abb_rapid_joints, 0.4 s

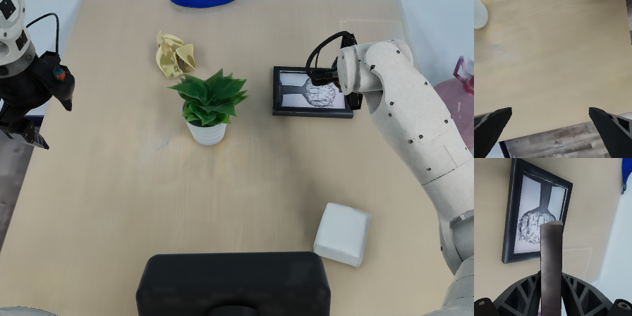R joints -39 -54 49 -86 -50 23 71, 618 -228 181, 64 -5 -77, 76 14 63, 16. L joints 122 37 -123 -95 -30 8 -81, 407 317 291, 1 -1 -100, -97 26 -1, 79. Camera -6 -6 847, 53 2 -85, 1 -100 -1
T_ROB_R: MoveAbsJ [-39.0,-54.0,48.8,-86.4,-50.4,22.8,71.2], vmax, fine, tool0;
T_ROB_R: g_MoveTo 15.7;
T_ROB_L: MoveAbsJ [122.4,37.3,-122.8,-94.6,-30.4,8.0,-80.8], vmax, fine, tool0;
T_ROB_L: g_MoveTo 78.6;

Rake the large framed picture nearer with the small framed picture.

T_ROB_R: MoveAbsJ [-57.3,-54.6,70.3,-82.2,-53.3,3.8,52.2], vmax, fine, tool0;
T_ROB_R: g_MoveTo 0.3;
T_ROB_L: g_MoveTo 79.1;
